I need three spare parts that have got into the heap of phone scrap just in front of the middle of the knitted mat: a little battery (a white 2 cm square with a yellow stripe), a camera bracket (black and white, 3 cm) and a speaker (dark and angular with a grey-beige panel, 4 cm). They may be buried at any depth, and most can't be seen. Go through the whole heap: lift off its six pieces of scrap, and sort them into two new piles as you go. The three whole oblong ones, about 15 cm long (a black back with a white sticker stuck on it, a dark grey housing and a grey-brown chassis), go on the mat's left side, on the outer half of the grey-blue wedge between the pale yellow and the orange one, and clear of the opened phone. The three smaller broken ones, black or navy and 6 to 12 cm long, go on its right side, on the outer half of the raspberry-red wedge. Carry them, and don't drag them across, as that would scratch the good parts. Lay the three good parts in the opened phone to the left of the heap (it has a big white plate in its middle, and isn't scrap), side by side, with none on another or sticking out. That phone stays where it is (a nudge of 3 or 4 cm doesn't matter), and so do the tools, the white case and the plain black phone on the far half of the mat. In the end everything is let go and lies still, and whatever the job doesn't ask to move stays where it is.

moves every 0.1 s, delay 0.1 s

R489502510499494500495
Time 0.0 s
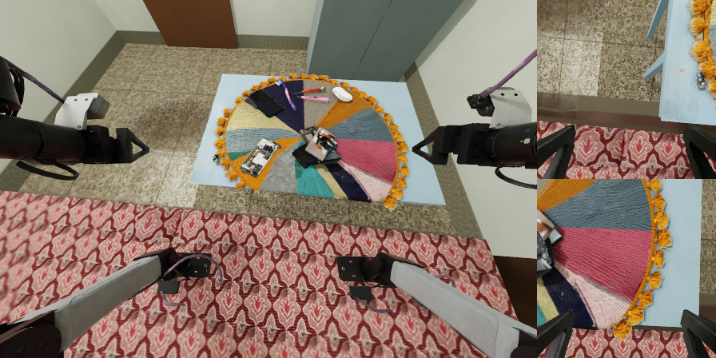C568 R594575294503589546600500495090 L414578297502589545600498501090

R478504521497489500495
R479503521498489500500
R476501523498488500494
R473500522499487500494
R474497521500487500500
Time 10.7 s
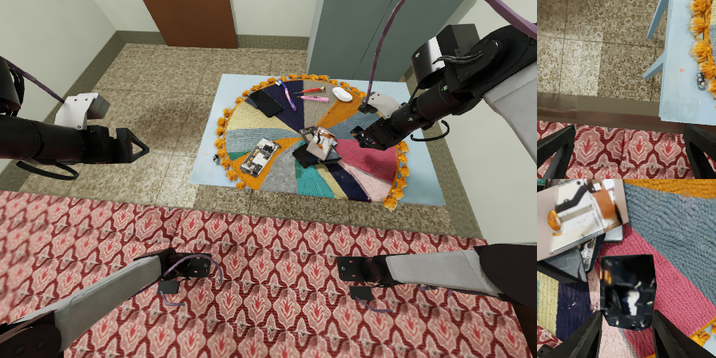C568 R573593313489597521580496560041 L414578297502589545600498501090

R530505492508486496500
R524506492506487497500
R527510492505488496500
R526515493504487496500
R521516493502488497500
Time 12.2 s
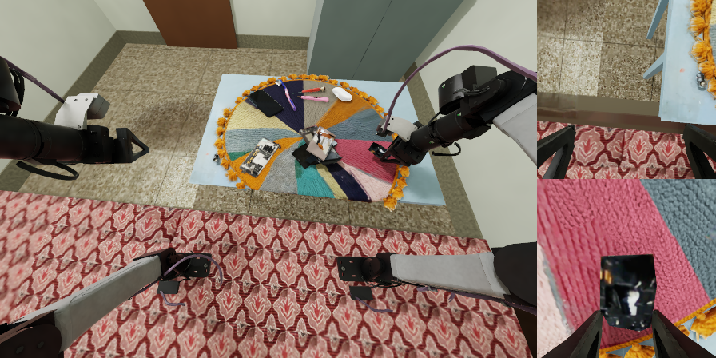C568 R591607310491598516567494574041 L414578297502589545600498501090

R498518497494499503500
R497516497495499503500
R497514497496499502500
R497513497496499502500
R497512496496499502500
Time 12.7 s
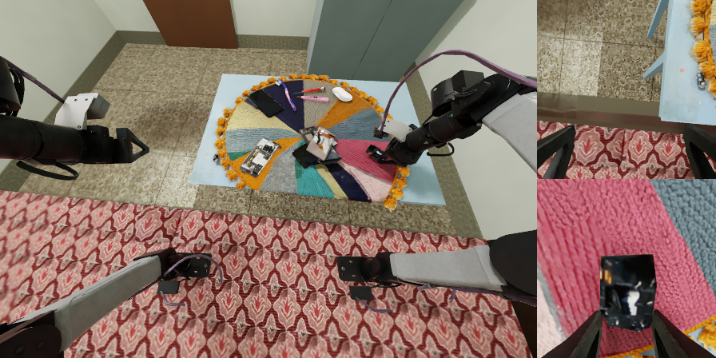C568 R591610310490599513567497575041 L414578297502589545600498501090

R497512496496499502500
R497510496497499502500
R497510496497499502516
R497510496497499502516
R497508496497499502511
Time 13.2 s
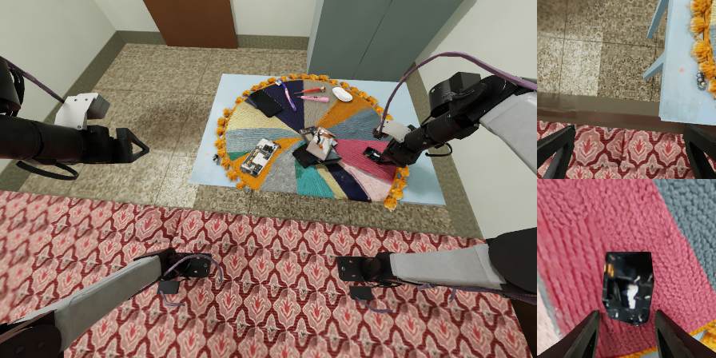C568 R591611310490599512567498575055 L414578297502589545600498501090

R498505497
R499502499
hold
hold
hold
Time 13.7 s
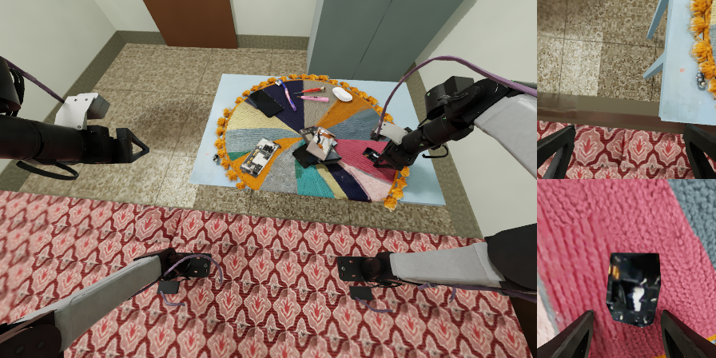C568 R590613309488599510566500575056 L414578297502589545600498501090

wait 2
R500491499503500499500 L509501512501502501500
R500481499507500498500 L517501525503504502500
R500481499507500498500 L515501524503504501500
R500469497511500498500 L516499530505503501500
R500460496514501497500 L519496533507502502500
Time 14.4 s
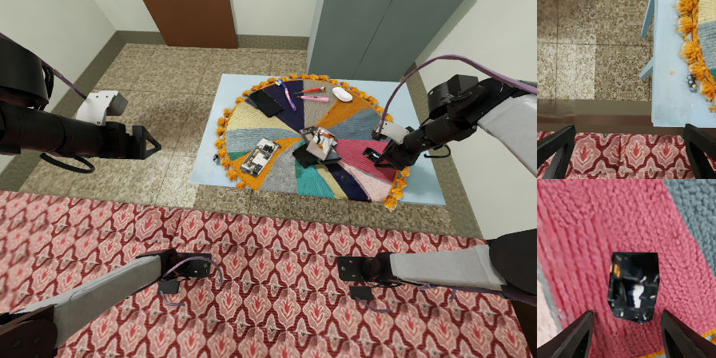C568 R590610309489598514566497575056 L419580302504590544600498494090

R500464496512501497500 L518494529507502502500
R500464494511507498509 L521493531508502501500
R501465492509513500509 L523492532509502501500
R502470492507514501505 L520492529508501501500
R503468491507517502506 L525493530509502500500
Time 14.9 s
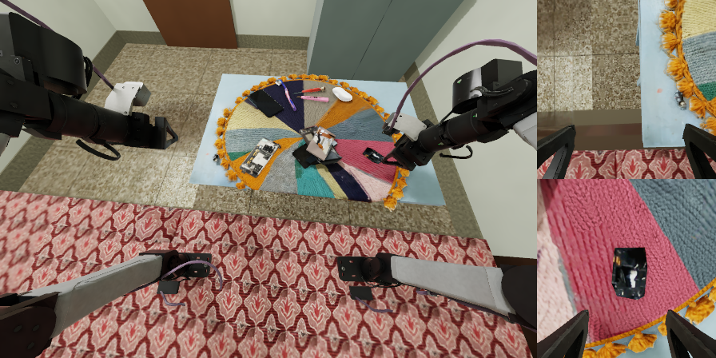C568 R590599307491596526570488570064 L430581312506588547599500486090

R504468491507519502506 L527493530509501500500
R503470492507518502500 L525492528509501500500
R503469492507519502505 L530492528509502499500
R504469492507521502505 L532492528509501499500
R505471493507519502500 L530492525509501499500
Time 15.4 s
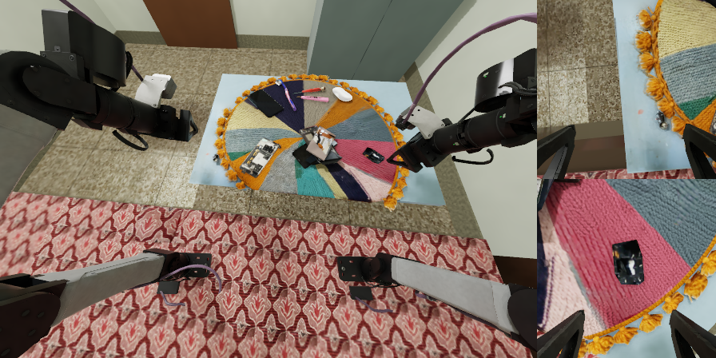C568 R590593304493595531583488555073 L441583319509586551598501481090

R505471492507520502505 L534493525509502498500
R506471491507521502505 L535493524509501498500
R506472491507520502500 L534492523509501498500
R506472491507520502500 L538492521509501497500
R506473490507521503500 L539492520509501497500
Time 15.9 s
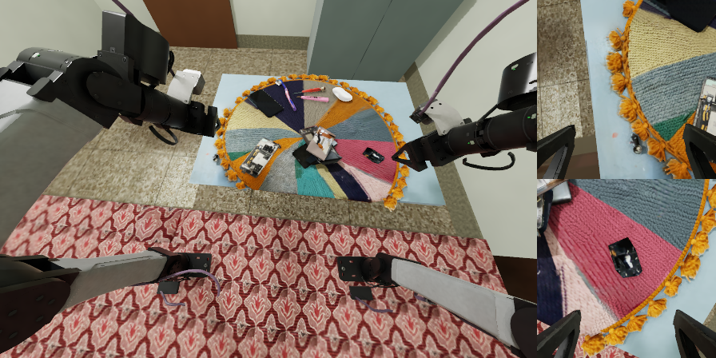C568 R591587301495593536592491537077 L456584325513583555597501475090

R506474491506520502500 L538492519509501497500
R506473490507520503508 L541493518509501496500
R506473490507521503508 L541493516509501496500
R506474489507520503505 L542492515509501496500
R506473489507520503505 L544492513509501495500
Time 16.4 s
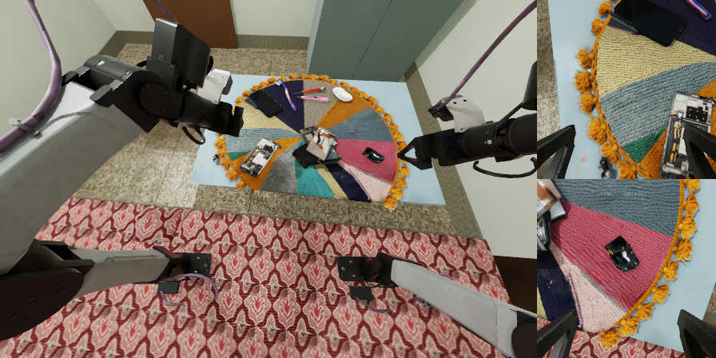C568 R592583298496592539598497517085 L472586327518580558595501468090

R506474489507520503500 L544492512509501495500
R506474489507520503500 L544492510509501494500
R505478492507516501500 L545492508509501494500
R505482495506511499500 L546492506508501494500
R505485497505507498500 L548492505508501493500
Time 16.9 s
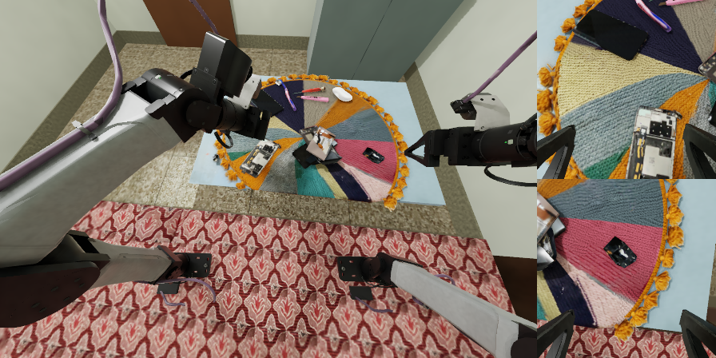C568 R592578295498591542600502500088 L490587327525576560593499462090

R505487498504505498500 L533491507507500494500
R505487498504504497500 L532492504507500494495
R505486499505504497500 L535492502507500494495
R504488499504503497500 L543493500507500493500
R503491499504502498500 L537494500506500494500
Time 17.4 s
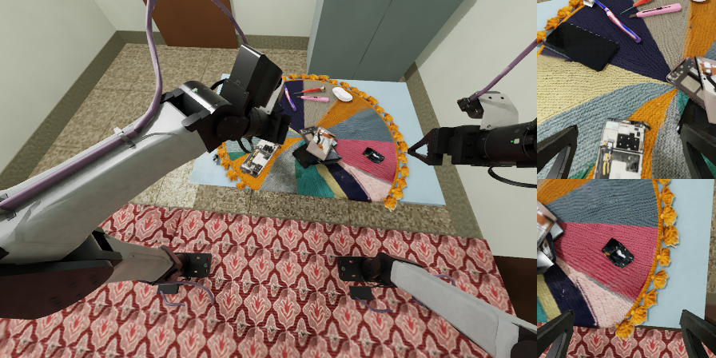C568 R593576295501590544600501497088 L504588324531572562591497458085

R502495500 L536494499506500494500
L536492498506500493500
R501501502 L542492496507501492500
R501501502 L535493497506500493500
R500501502 L534493495506500493500
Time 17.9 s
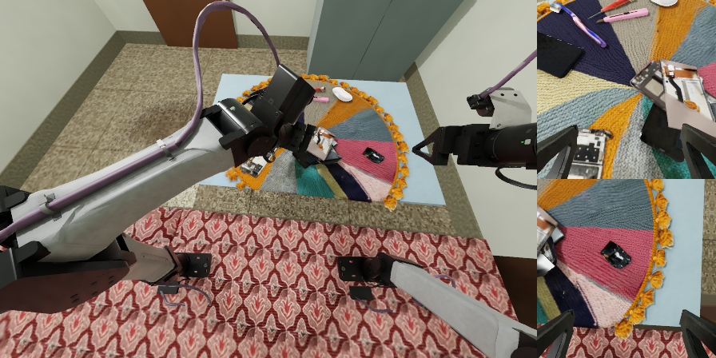C568 R593575294502589546600500496088 L519590319538569562588495453085

R500501502 L532492496505499493500
R500501502 L532492496505500493500
L531493496505500493500
L522493499504499494500
L518492501504498494500
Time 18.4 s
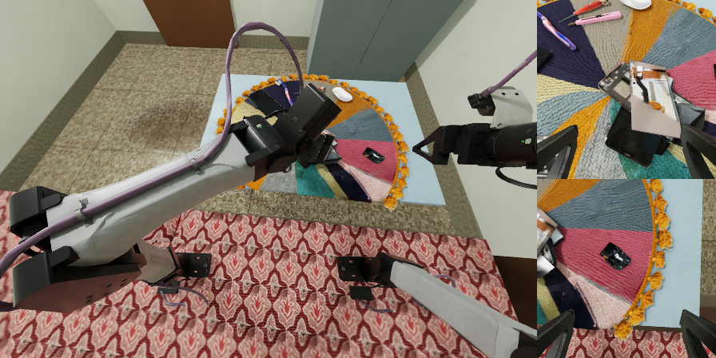C568 R593575295502588547600500496088 L528591315542566562586492450085

L517492502504498495500
L517492501504499495500
L517493500504499495500
L515492501504499495500
L514493502503499495500
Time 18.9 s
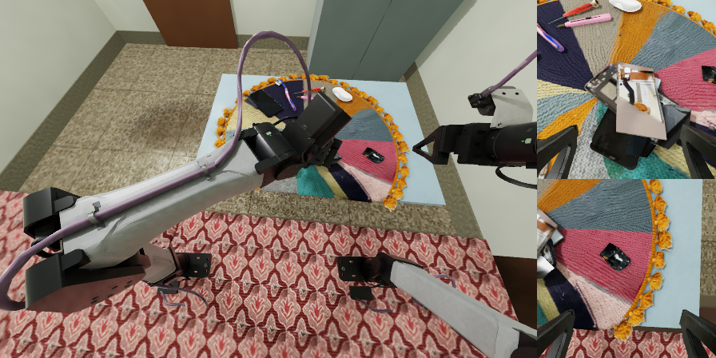C568 R593575295502588547600500496088 L532591313544564563586491449085

L514495501503499496500
L514496502503499496500
L512495502503498496500
L509493504503498496500
L507492505503498497500
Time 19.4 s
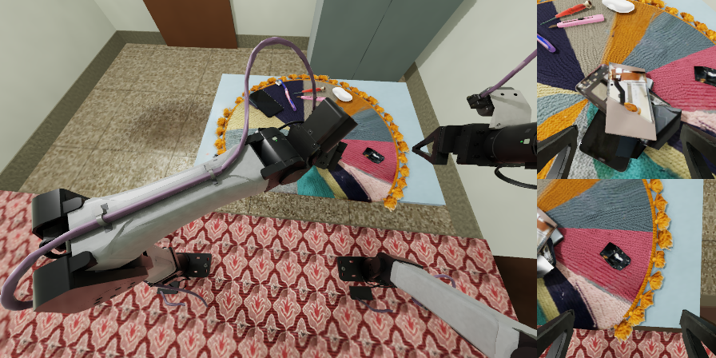C568 R593575295502588547600500496088 L534592311545564563585490449085

L506493506503498497500
L506493506503498497500
L506494505502498497500
L504495503
L503497501
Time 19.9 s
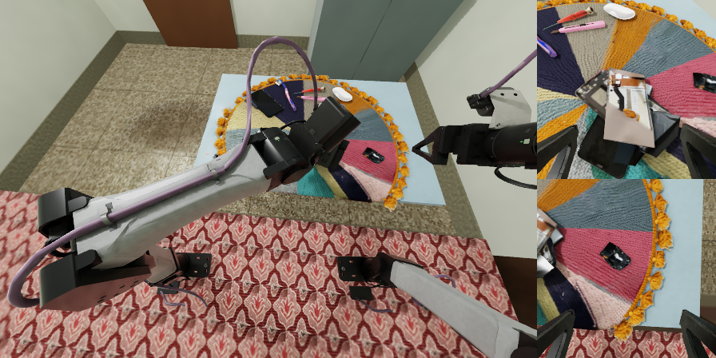C568 R593575295502588547600500496088 L535590313545561565586489450085

hold
hold
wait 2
L504504506500500502500
L509508513500500503500
L511514518499500505500
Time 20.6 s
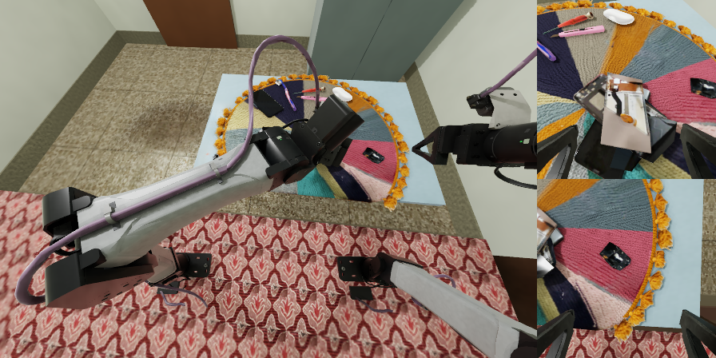C568 R593575295502589546600500496088 L538589314546560566586488450085

L509521520499500508500
L505528519498500510500
L502532521498500511500
L497534517497500511500
L495533512497500510500
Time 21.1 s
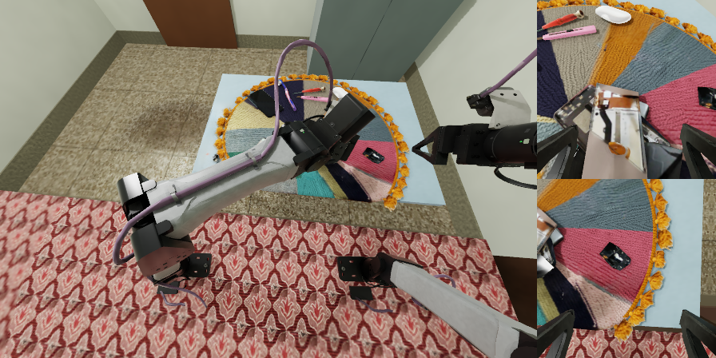C568 R593575295502589546600500496088 L545599322542564565587493451085

L493529506496500509500
L493524504497500508500
L493518503498500507500
L492516503498500506500
L492514503498500506500
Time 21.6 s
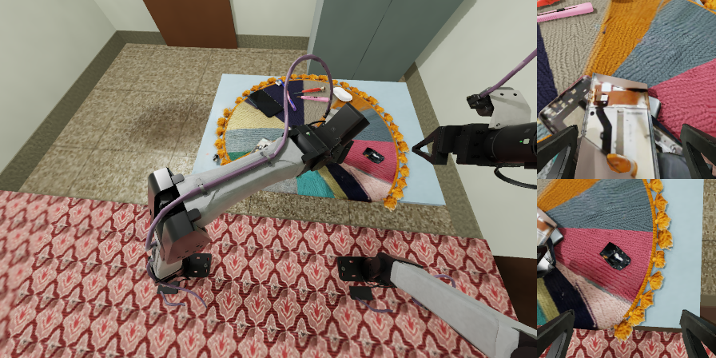C568 R593575295502589546600500496088 L545605322539567563587496451085

L492513502498501505500
L492511502498501505500
L492509502499500505500
L492509502498500504500
L492509502498500504500
L492509502498500504500
L493508502499500504500
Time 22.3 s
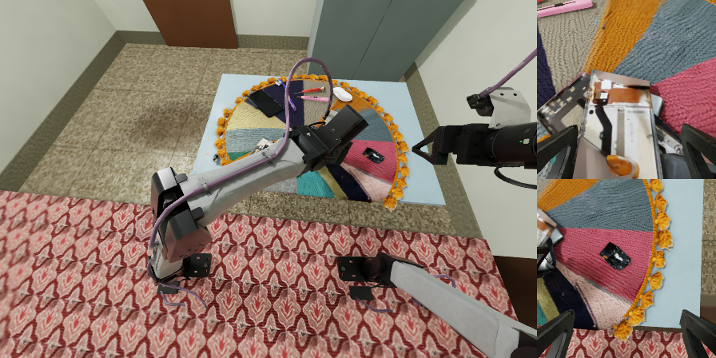C568 R593575295502589546600500496088 L544607323538568563587497451085

L495507501499501503500
L497505500
L498503499
L499503499
L500503498499500500495
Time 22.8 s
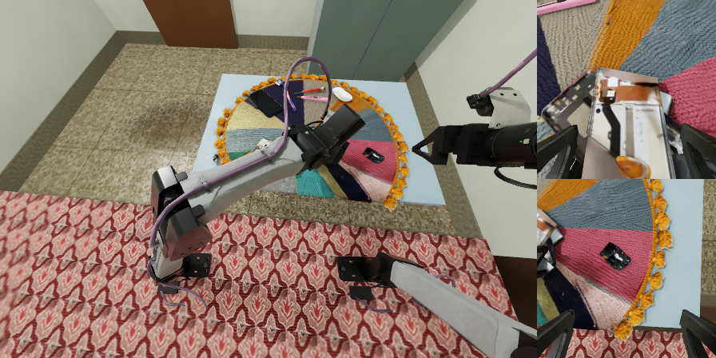C568 R593575295502589546600500496088 L543608323536569563587499451084

L499503498499500500495
L499503499499500500492
L500501499499500500492
L501499499500500499492
L501499500500500500492
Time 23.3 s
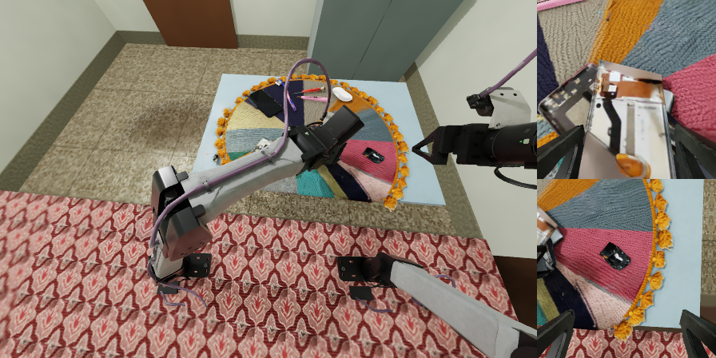C568 R593575295502589546600500496088 L543609323536570562587499450072

L500499500500500500492
L500499500500500500492
L500499500500500500492
L500499500500500500495
L500499500500500500495
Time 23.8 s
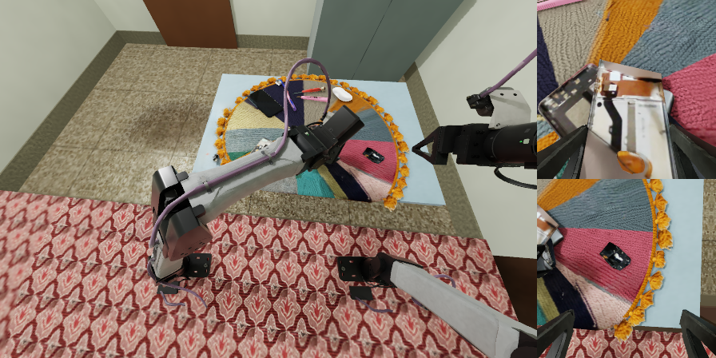C568 R593575295502589546600500496088 L543609323536570562587499450066

L500499500500500500506
hold
L500493500501500499500
L500487499501500498500
L499478499502500496500
L498468499503500495500
L497460498504500493500
L496452498505500492500
L497453498505500492500
L499457499505500492500
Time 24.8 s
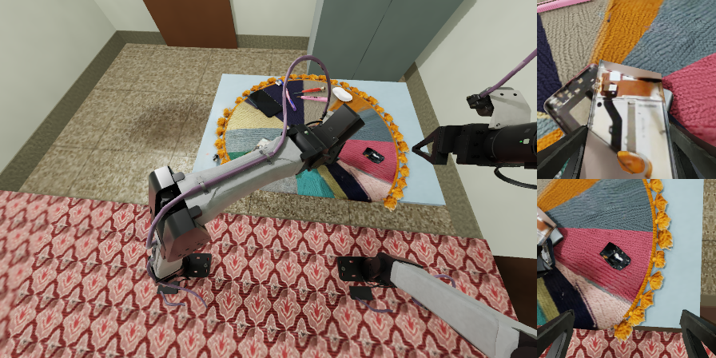C568 R593575295502589546600500496088 L542606322536569562587499450066

L500464500505500493500
L500468500504500494500
L501469500504500494500
L501470500504500494500
L502476501503500495500
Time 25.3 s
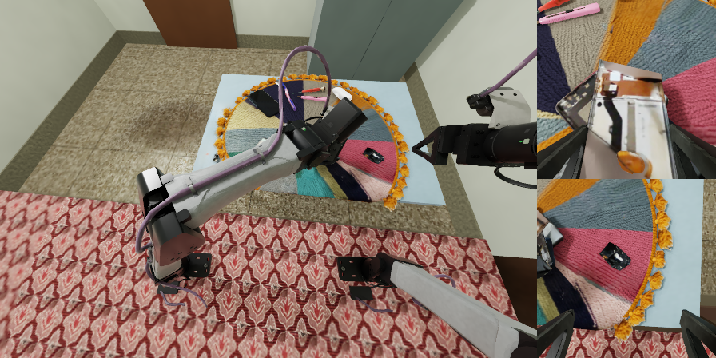C568 R593575295502589546600500496088 L542601322538567563587498450066

L502485502502500496500
L503494502
L502501501
L502502501
L502502501
L502502501
L501502501
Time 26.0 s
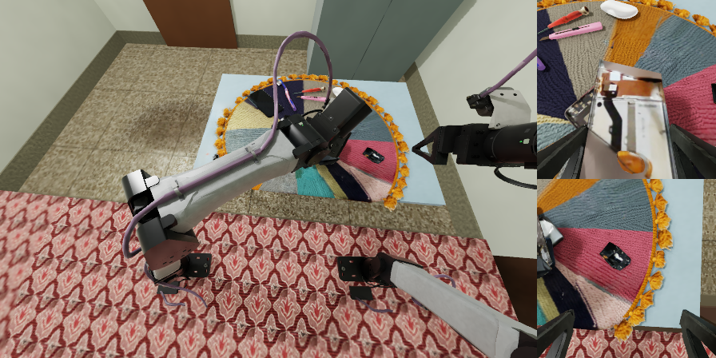C568 R593575295502589546600500496088 L542596322541564565586496450066

L501503501
L500503501
L500504500
L500504500
L500504500
L488501508500501501500
L477498516500503500500
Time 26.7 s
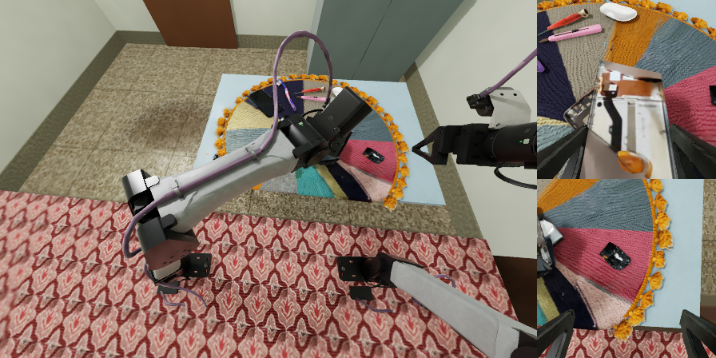C568 R593575295502589546600500496088 L542596323542564565586495450066

L465497522500505500500
L460493523501507500500
L475487512503507499500
L480487507504510499500
L478491506504511499500
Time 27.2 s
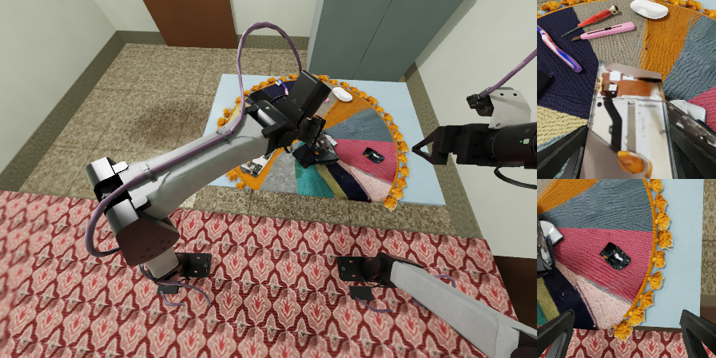C568 R593575295502589546600500496088 L527596333542564564586495449066

L470496507503512500500
L462496512503511500500
L461493511505511499500
L465492506506512499500
L468493501506513499500
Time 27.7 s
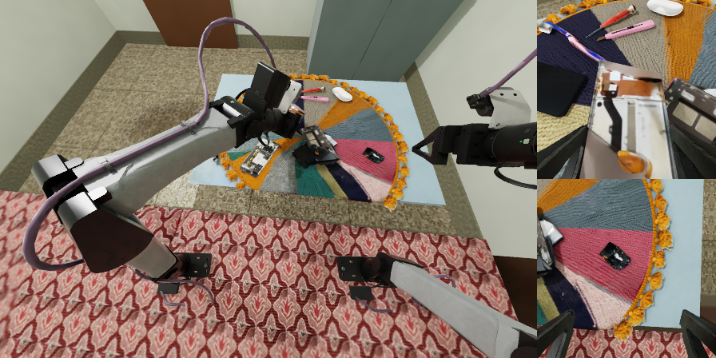C568 R593575295502589546600500496088 L510597339547564561582495443066

L469493500507514499500
L468495498507513499500
L468496497508513499500
L469497494508513498500
L470497493509514498500
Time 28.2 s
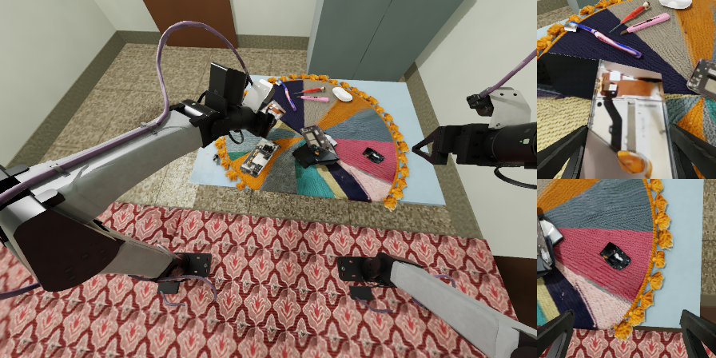C568 R593575295502589546600500496088 L494598340553561560576498435066

L470498491509514498500
L471499490510514498500
L472502487509513499500
L473505485509513499500
L481511486507512499500
